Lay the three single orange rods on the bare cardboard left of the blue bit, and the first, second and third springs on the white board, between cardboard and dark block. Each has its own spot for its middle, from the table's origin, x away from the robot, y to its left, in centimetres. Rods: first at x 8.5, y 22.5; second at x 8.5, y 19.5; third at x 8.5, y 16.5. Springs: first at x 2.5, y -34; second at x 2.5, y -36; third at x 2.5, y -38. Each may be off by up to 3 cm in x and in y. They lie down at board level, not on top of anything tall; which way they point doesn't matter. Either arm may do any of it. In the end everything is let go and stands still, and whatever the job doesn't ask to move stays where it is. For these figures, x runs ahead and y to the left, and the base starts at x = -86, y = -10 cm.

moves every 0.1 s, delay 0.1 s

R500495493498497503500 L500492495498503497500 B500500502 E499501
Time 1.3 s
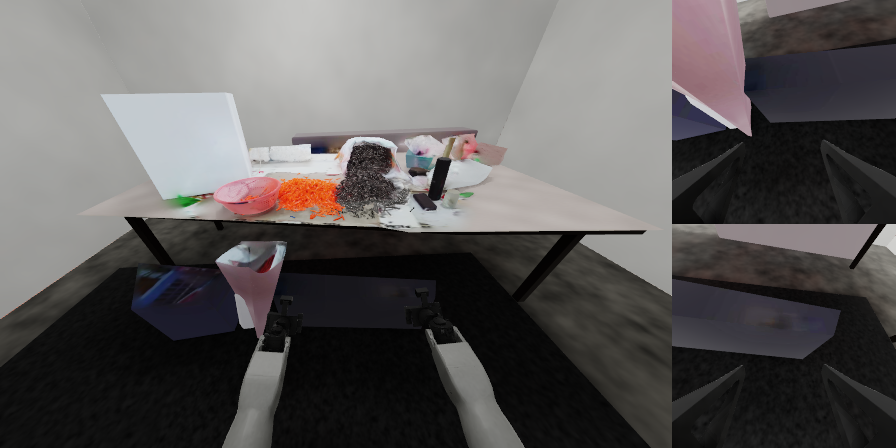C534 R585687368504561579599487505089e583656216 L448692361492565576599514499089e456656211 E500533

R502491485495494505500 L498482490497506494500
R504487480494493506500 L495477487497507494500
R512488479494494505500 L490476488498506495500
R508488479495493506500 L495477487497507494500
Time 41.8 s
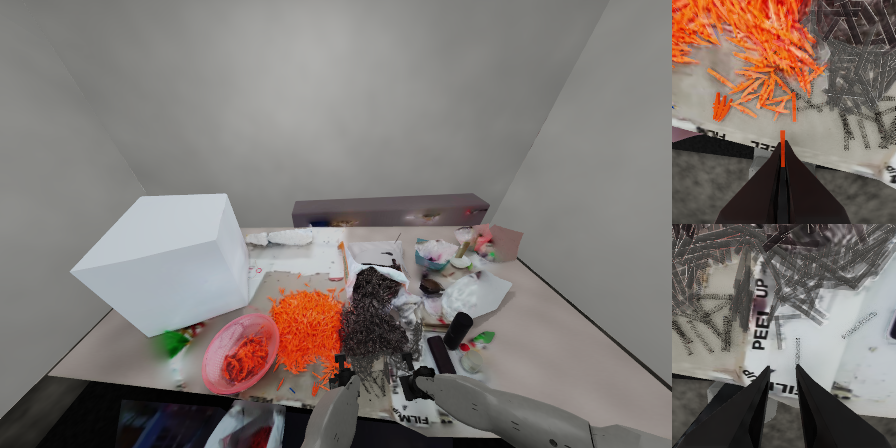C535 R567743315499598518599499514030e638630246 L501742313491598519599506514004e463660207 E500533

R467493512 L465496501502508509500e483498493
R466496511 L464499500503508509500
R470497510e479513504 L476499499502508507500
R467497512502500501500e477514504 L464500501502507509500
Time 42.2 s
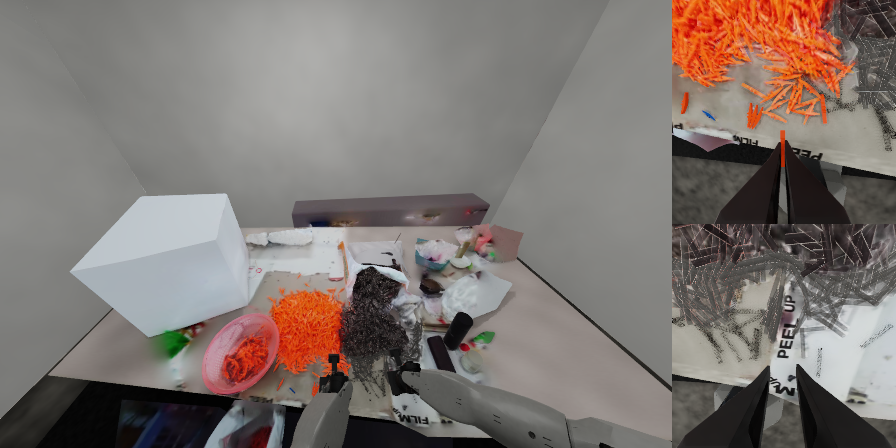C535 R555740319498598520599500514030e631634249 L489741313483596524599517503004e454659205 E500533

R467500511 L459498504503508510500
R473503505 L466498503503508508500
R468499508 L464498503503508509500e474494499
R467498513502500501500 L462497505503509510500e473493500
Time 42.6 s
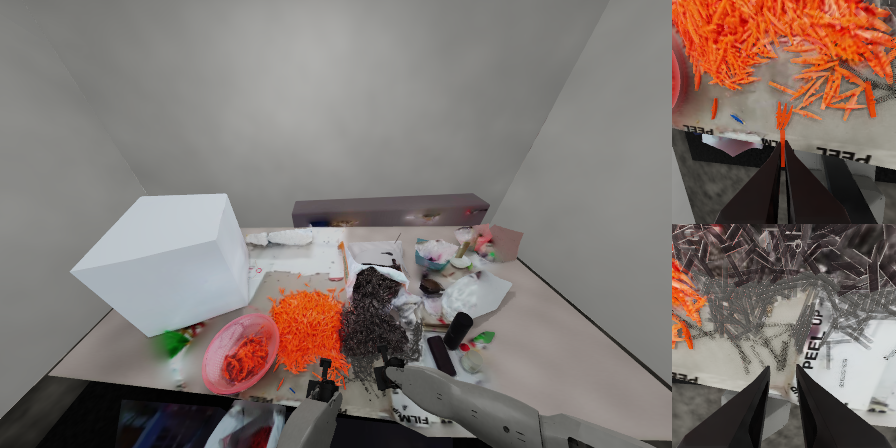C535 R544741321497598521599500514030e622639251 L476743311475593528596528493004e443657205 E500533

R473498513 L470498503502507508500
R469497511 L468499502502507508500
R468498512501501500500 L462498503503509509500
R473499512e474509505 L466498502502508508500
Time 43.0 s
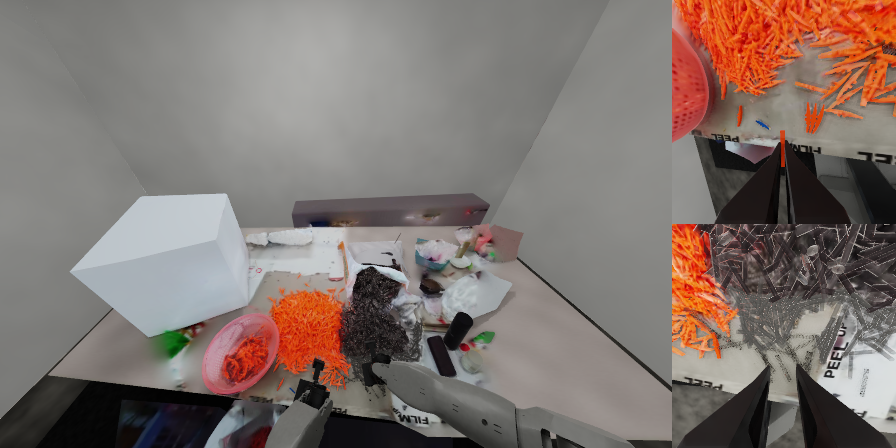C535 R533741325497597522599500514030e614643255 L465743312469589534591538483004e434655205 E500533

R467497512e471509505 L461497505503507509500
R466499512 L461496508504508510500
R472501507 L470497505503508508500
R473502507 L466499504501504505500
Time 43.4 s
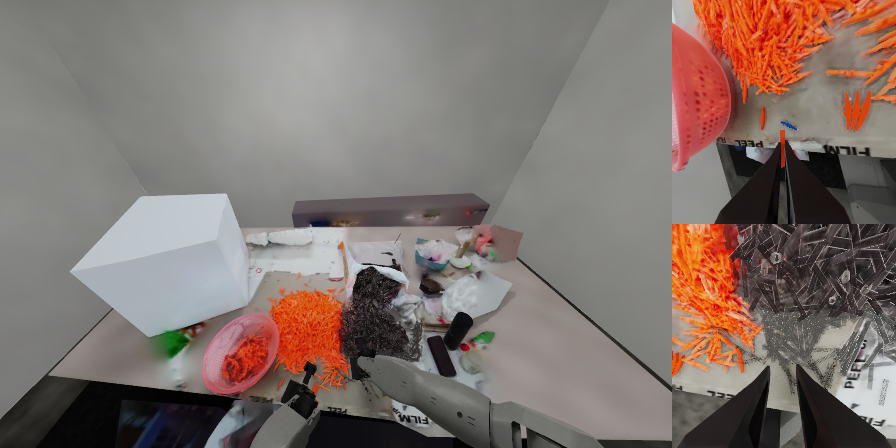C535 R521741329497597523599500513030e603646257 L453743312463584541583549474004e422651206 E500533

R477502509 L466501505
R481503510 L468501505
R484502507 L475500505
R489505505 L482502507
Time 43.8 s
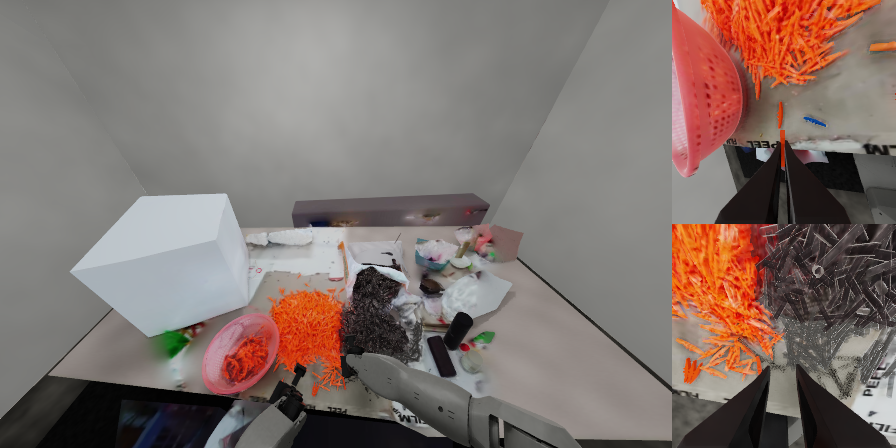C535 R513742332497597523599500513030e595647260 L442744313462583542581551472004e415648207 E500533

R494507504 L487505507
R498508503 L489505508
R498506503 L492503507
R497505503e493502497 L492503505
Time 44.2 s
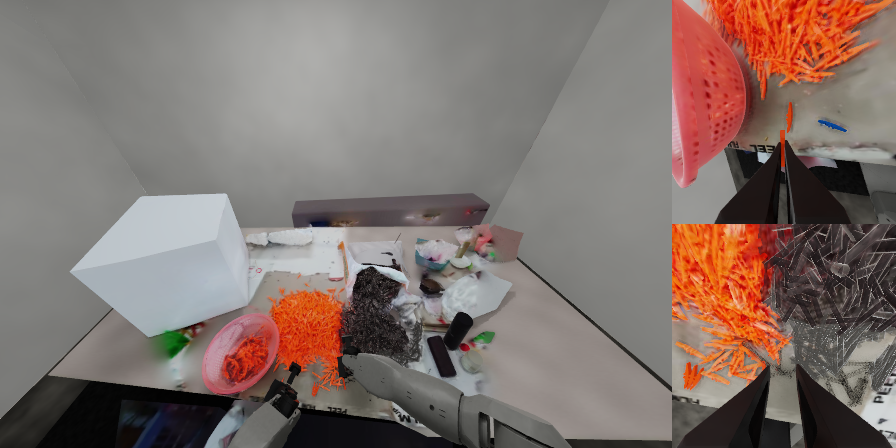C535 R510745332497597522599500513030e591648260 L437746314462583542582551473004e413647209 E500533

R497504503e493502497 L492502505e492495509
R497504501 L492503505e491494510
R497506498 L490501507
R498505499 L490498508
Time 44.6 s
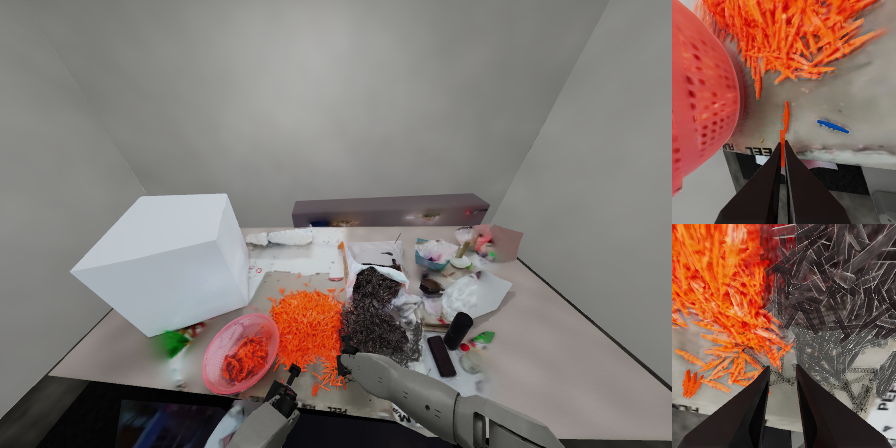C535 R509747334497597524599500513030e588648260 L436749314463583541582551472004e412647212 E500533

R499502500 L494497505
L497498503
L498498502
L498498502
L498498502
L498498502
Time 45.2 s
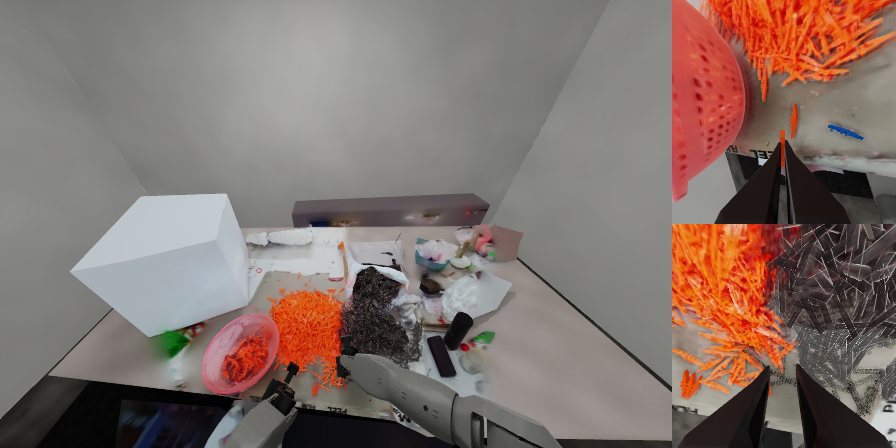C535 R509748333497597523599500513030e587649260 L435749316462583542581551473004e411646213 E500533

L499498501
hold
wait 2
R499508500501500500500 L496506505
R499517500 L492513510501501500500
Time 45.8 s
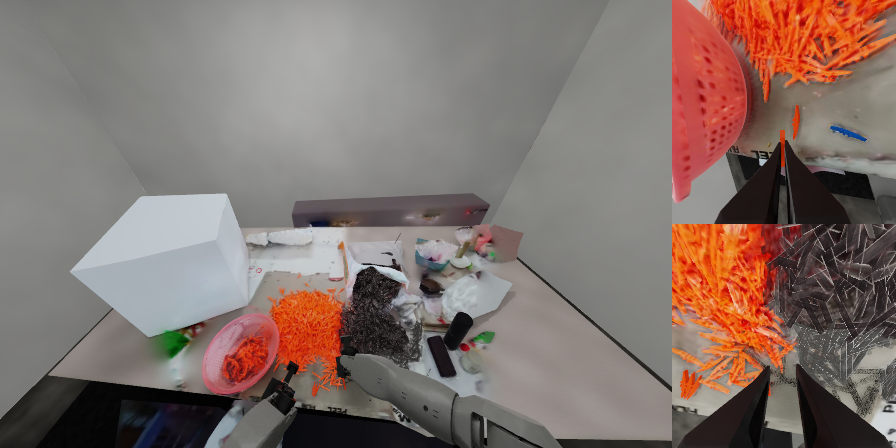C535 R509748333497597523599500513030e587649260 L434749316462582542581552473004e411646213 E500533

R499517499 L490513513
R497511500 L493508511
R497506501 L499505507
R497503501 L502504504
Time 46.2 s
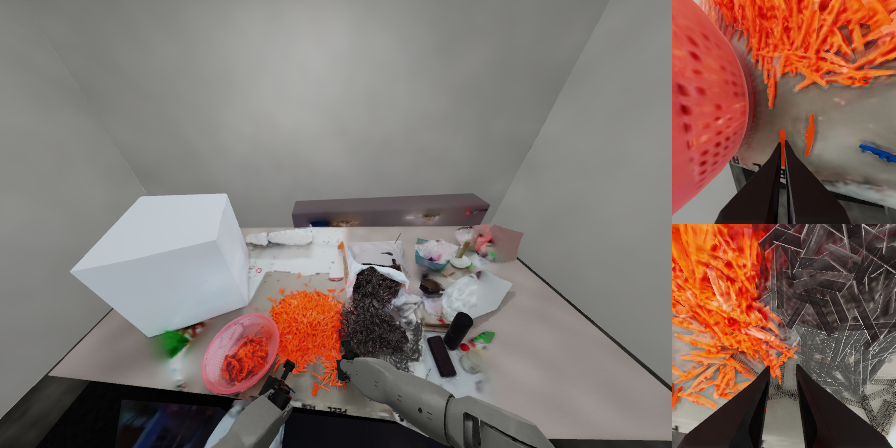C535 R509755333497597523599500513030e584649260 L429753320461581543581553473004e411647217 E500533

R498500501501501500495 L503503501500500499514e498498506
R499499501501501500495 L502501500500500499513e497497505
R498499500500500500490 L501499501500500500509
R498498501500500500490 L498498502
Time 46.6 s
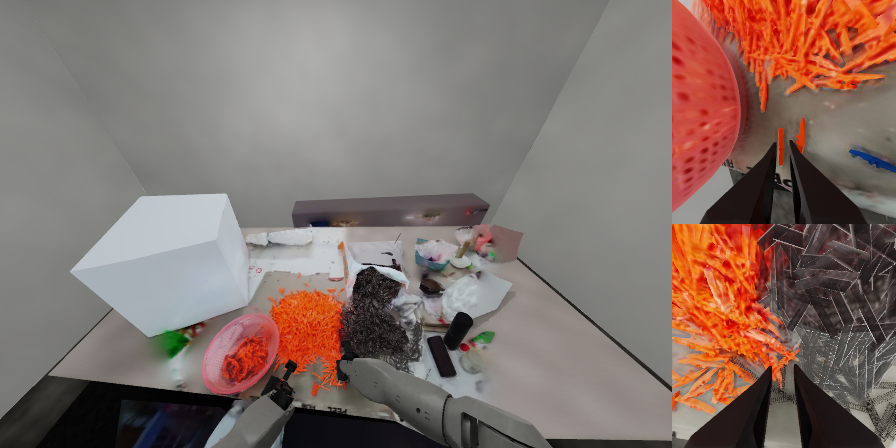C535 R509756333497597524599500513023e583649260 L431755320462582543581552472015e412647219 E500533

R498498501500500500490
R498498500500500501492
R499498500500500501494
R500499500500500500495
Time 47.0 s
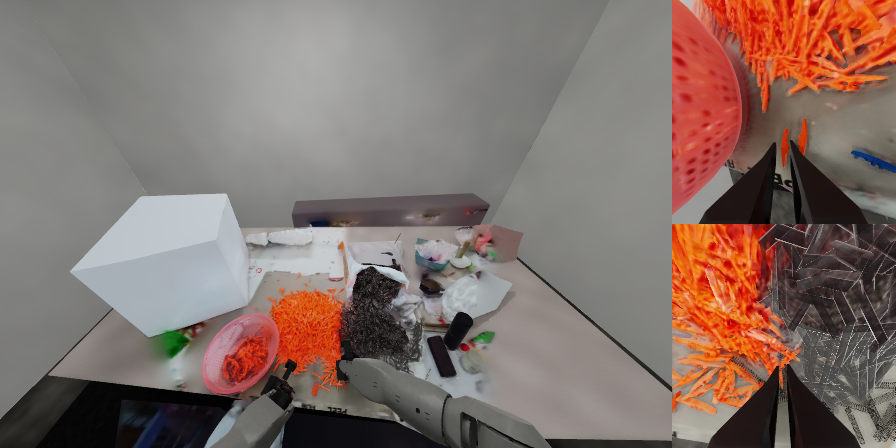C535 R509756333497597524599500513008e583649260 L431755321462582543581552472016e411647219 E500533

R501499500500500500495
R500499501500500500495
hold
hold
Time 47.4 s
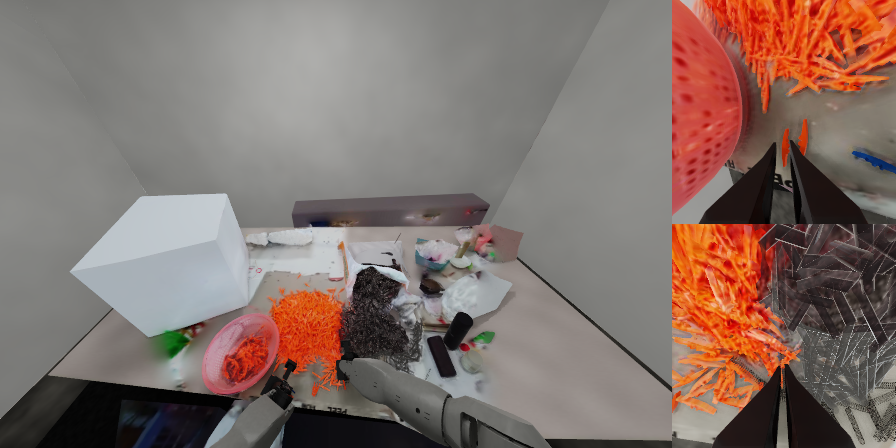C535 R509756333497597524599500513005e583649260 L431755321462582543581552472016e411646219 E500533

R500498500500500500505
R500491500 L503493496
R501484500 L506487493
R499474500 L509478489
R503471500e514501491 L513477484
R505482500e509502491 L509487486
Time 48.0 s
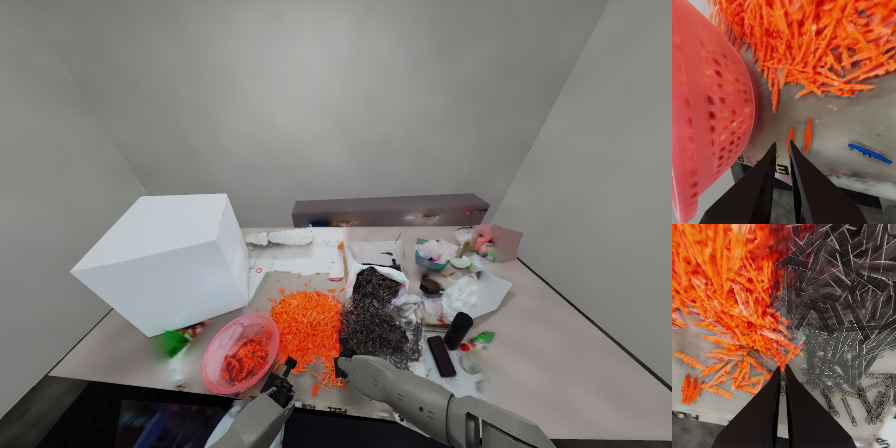C535 R507748334497597524599500513006e585649260 L432748320461581544581553474016e410646217 E500533

R503496496 L504497491
R501504493 L501500496
R501502495 L501500498
R501500498
